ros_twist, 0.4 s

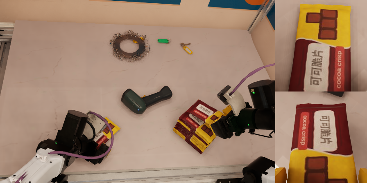R 170 -195 177, 48 39 -79, 64 -77 1, 66. L 185 184 27, 50 -45 -74, -66 -75 1, 92. Camera -239 205 887, 58 -18 -80, -10 -98 14

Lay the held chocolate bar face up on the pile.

right_twist: {linear: {x: 0.003, y: 0.000, z: -0.092}, angular: {x: 0.20, y: -0.23, z: -0.07}}
right_gripper: {position: 0.025}
left_twist: {linear: {x: 0.003, y: 0.000, z: -0.014}, angular: {x: -0.01, y: 0.01, z: -0.06}}
left_gripper: {position: 0.093}
